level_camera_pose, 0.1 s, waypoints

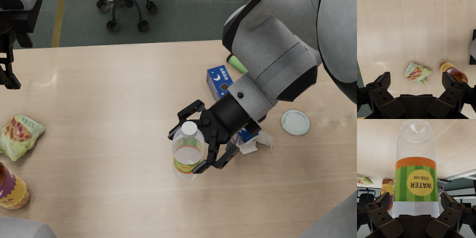R 11 685 296, -74 47 -47, 54 0 -84, 85. L -280 499 387, -2 100 0, -3 0 -100, 85. Camera 805, 0 88 48, 100 0 0
R503671324426547453554500416085 L430625347498600500497500400085

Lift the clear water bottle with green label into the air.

R503671324425547453554500416042
